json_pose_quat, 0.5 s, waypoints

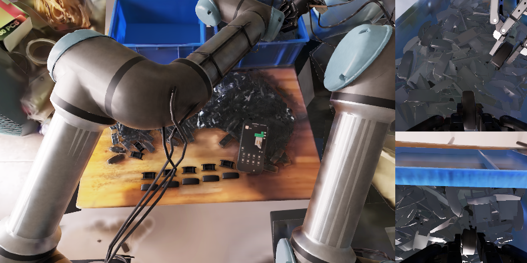R 824 -246 101, -1 53 -85, -100 -2 1, 25. L 813 -133 103, 21 -26 -94, -79 -62 -1, 20. Camera 69 66 753, 46 -3 -89, -3 -100 2
{"right": {"position": [0.824, -0.246, 0.101], "rotation": [0.191, -0.685, 0.674, 0.198], "gripper": 0.025}, "left": {"position": [0.813, -0.133, 0.103], "rotation": [0.073, 0.886, -0.432, 0.155], "gripper": 0.020}}

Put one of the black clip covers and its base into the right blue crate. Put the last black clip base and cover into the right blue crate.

{"right": {"position": [0.824, -0.246, 0.159], "rotation": [0.193, -0.686, 0.674, 0.196], "gripper": 0.044}, "left": {"position": [0.812, -0.132, 0.160], "rotation": [0.071, 0.885, -0.432, 0.157], "gripper": 0.044}}
